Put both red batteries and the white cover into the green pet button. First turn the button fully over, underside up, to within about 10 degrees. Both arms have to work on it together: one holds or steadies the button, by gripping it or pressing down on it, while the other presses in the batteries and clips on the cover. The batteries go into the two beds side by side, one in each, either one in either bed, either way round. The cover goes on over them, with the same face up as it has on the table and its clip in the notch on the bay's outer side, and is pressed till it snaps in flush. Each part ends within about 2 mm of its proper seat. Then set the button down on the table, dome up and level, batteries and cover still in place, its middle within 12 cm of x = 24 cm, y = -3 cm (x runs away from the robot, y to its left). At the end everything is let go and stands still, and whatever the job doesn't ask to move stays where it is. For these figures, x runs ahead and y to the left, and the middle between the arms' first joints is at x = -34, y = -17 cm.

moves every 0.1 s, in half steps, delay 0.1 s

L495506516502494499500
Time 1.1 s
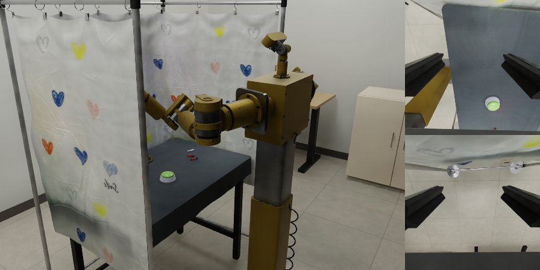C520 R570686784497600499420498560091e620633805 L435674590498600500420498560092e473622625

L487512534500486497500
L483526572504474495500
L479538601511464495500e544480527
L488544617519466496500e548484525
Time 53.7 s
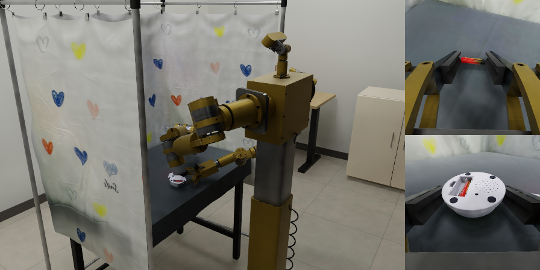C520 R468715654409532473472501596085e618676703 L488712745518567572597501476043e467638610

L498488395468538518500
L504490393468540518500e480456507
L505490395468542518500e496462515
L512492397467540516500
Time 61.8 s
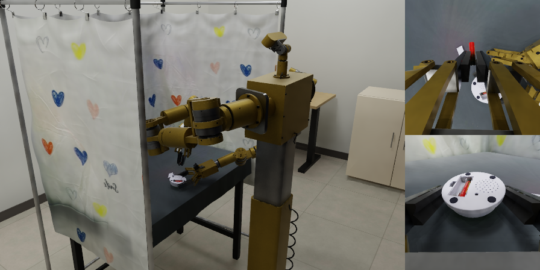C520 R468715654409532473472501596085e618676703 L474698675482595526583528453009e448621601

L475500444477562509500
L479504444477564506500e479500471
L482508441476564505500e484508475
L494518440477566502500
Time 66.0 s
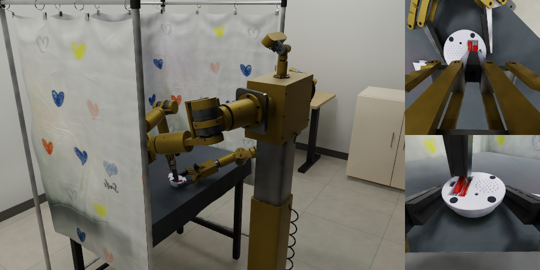C520 R468715654409532473472500596085e618676703 L472707651520598506507505400000e438626581

L512508499
L512508499
L509508499
L507508500
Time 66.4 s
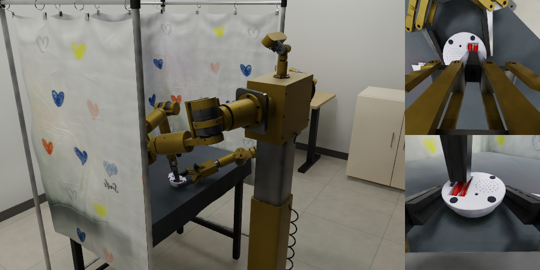C520 R468715654409532473472500596085e618676703 L473708651519598506507505400000e439626582

L506508498
L504506499
hold
hold
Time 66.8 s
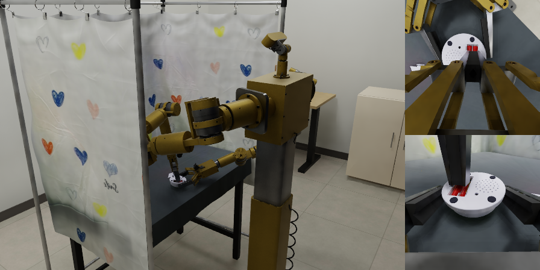C520 R468715654409532473472500596085e618676703 L474709651519598506507504400000e439627581

L503496500506500505500
L501492502511500512500
L503494500515500517500
L500498500518498522500
L502500499518500522500
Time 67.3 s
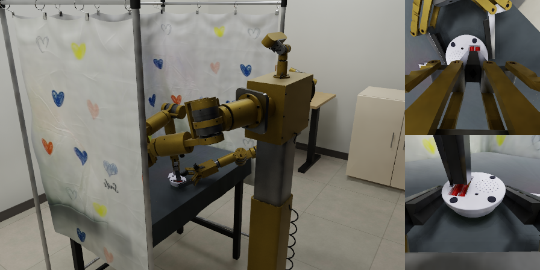C520 R468715654409532474472501596085e618676703 L474708652509599515507514401000e438628579

L504500499517502520500
L504506499508502511500e514534495
L505512496e515532497
L507512500
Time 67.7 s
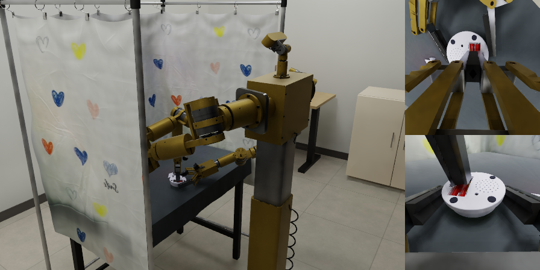C520 R468715654409532474472501596085e618676703 L473709651498597523505523403000e439633576

L502512499
L500508500
hold
hold
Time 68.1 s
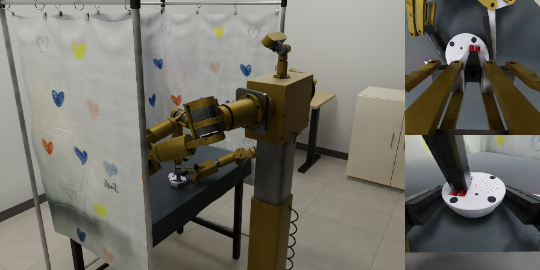C520 R468715654409532474472500596085e618676703 L474710652498597523505523403000e440635576

hold
L502490499
L502480499
L503470500
L502466499e504502509
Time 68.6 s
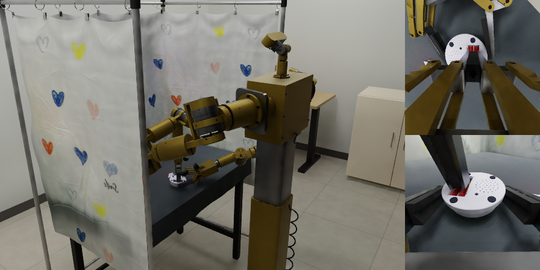C520 R468715654409532474472500596085e618676703 L474708651498597522505522403000e440634577

L500476503500494500540e509510513
L502492506499488498540
L499496508497478500540
L495494511494466499531
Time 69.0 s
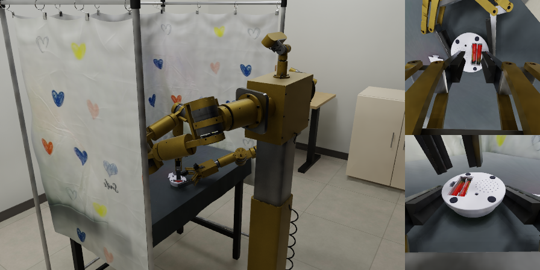C520 R468715654409532474472500596085e618676703 L474704651496598521515521403041e442634581

L493490517494454499518
L492486523493444500509e539508561
L493486525493436500500e546512568
L501490529495432496500
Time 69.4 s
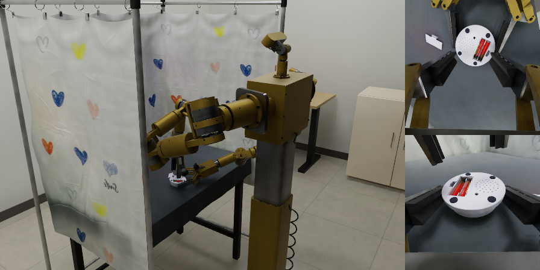C520 R468715654409532474472500596085e618676703 L471702654489598514548517414058e447634590

L496492528496432498500
L493492527496432501500
L494494529497430500500
L494494529500430500500e547502548
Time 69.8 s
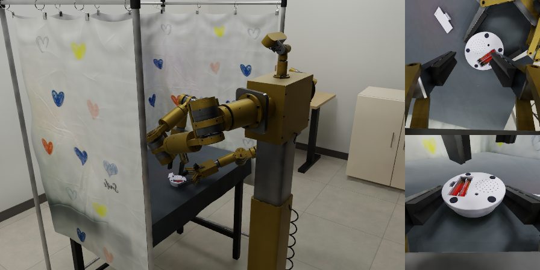C520 R468715654409532474472500596085e618676703 L469701659486599502589514456058e456634602

L493498527500430500500e549504544
L500502527500430497500
L498502528500428497500
L496502528500428497500
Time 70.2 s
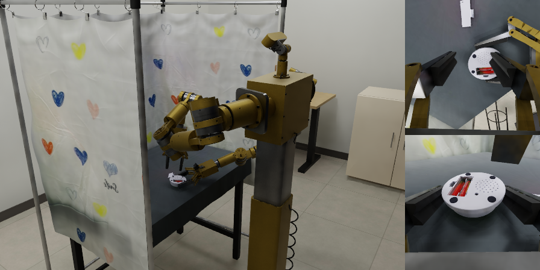C520 R468715654409532474472500596085e618676703 L467701664486599495599514502058e463633609

L494504529502428496500
L494506529505426496500
L494508529504426495500
L495510531504428495500
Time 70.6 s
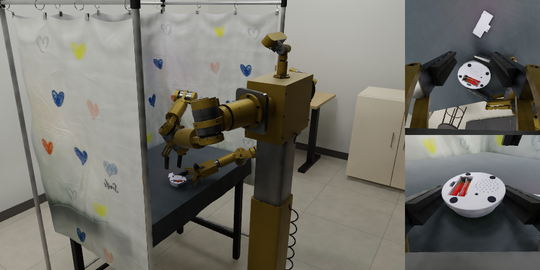C520 R468715654409532474472500596085e618676703 L466703670492599491583511555058e468630615

L495510531505426494500
L495512531506426491500
L494514529505428489500
L496514528505432489500
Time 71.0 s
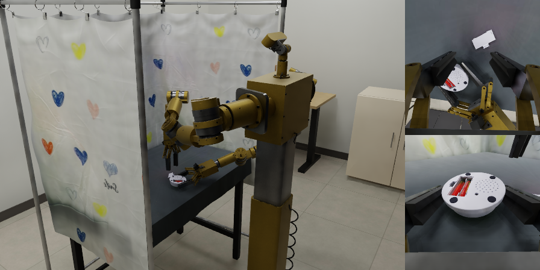C520 R468715654409532474472500596085e618676703 L464706677503600494535505593058e470626618

L496512522504446492500
L496510518504456492500
L497508512503472493500
L497506507500484497500
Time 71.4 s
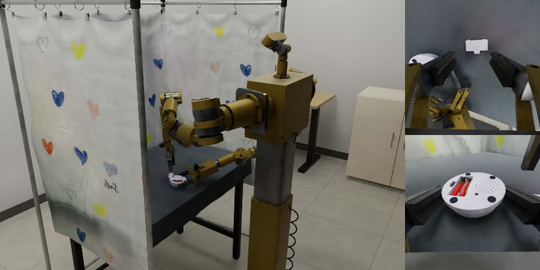C520 R468715654409532474472500596085e618676703 L464708681510600498505501600058e470625618

L500502503500492500500
hold
hold
hold
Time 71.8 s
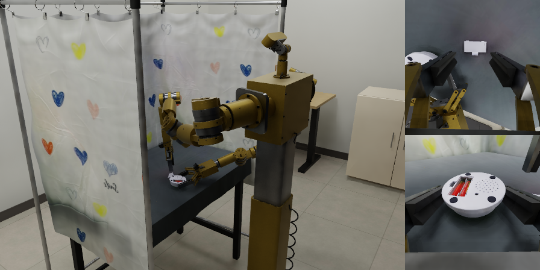C520 R468715654409532474472500596085e618676703 L464708682510599499500501600058e470625619

hold
L497522502
L495542506
L495546504500502500500
L498540501
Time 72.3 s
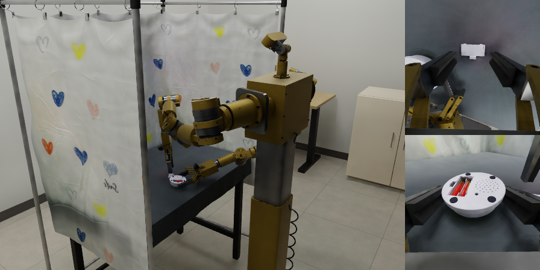C520 R468715654409532474472500596085e618676703 L463714683510599500500500600058e472626619

L499532498
L502524499
L502514499499500498495
L502504499499500498495
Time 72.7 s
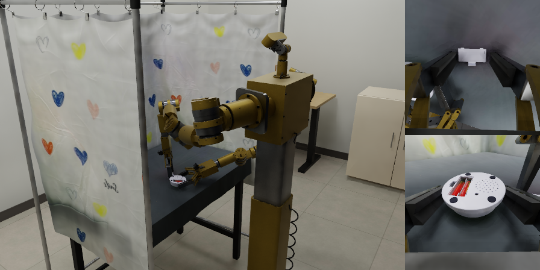C520 R468715654409532474472500596085e618676703 L462720683511599500500501600058e473627619

L500500500500500500494
L500500500500500500494
L500500500500500500494
L500500500500500500494
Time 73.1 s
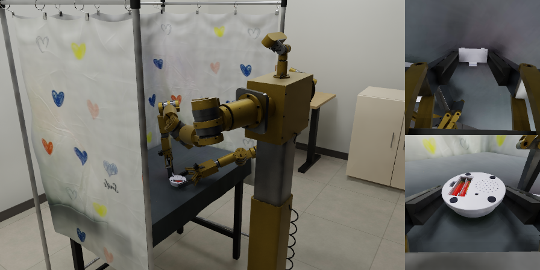C520 R468715654409532474472500596085e618676703 L463719683511599499500501600050e474627620

L500500500500500500494
L500500500500500500494
L500500500500500500495
L500500500500500500495
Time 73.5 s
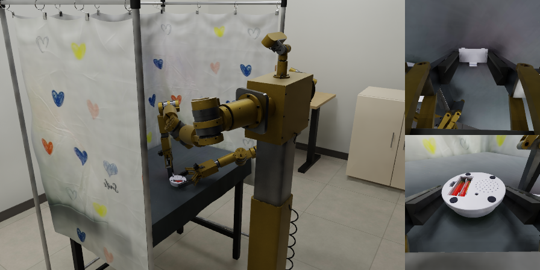C520 R468715654409532474472500596085e618676703 L463719683511599499500501600048e473626620

L500472500500500500507
L500446500
L498434504
L497434502
L497460502
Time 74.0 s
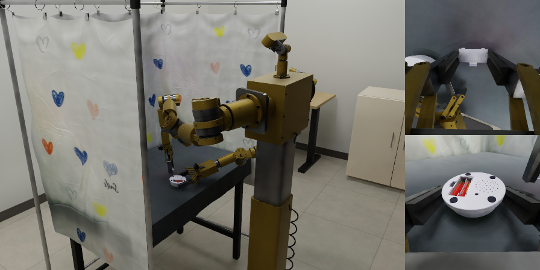C520 R468715654409532474472500596085e618676703 L463708682511599499501501600048e472624620

L498486504
hold
hold
hold
